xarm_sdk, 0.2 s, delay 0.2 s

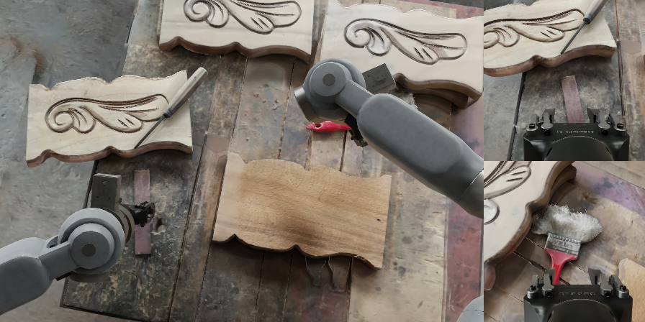R 556 -171 60, 18 -31 -93, -86 -50 0, 55. L 333 245 44, 43 4 -90, 7 -100 -1, 55. Camera 88 -11 1183, 30 5 -95, 17 -98 0
right.set_servo_cartesian([556.2, -171.0, 60.0, -179.8, -21.0, -59.9])
right.set_gripper_position(459)
left.set_servo_cartesian([333.1, 245.1, 43.6, -179.6, -25.8, 4.0])
left.set_gripper_position(458)

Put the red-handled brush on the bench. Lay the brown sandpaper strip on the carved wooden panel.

right.set_servo_cartesian([569.2, -164.9, 49.2, -179.9, -20.2, -69.1])
right.set_gripper_position(457)
left.set_servo_cartesian([328.0, 239.0, 37.5, -180.0, -25.1, 8.3])
left.set_gripper_position(453)
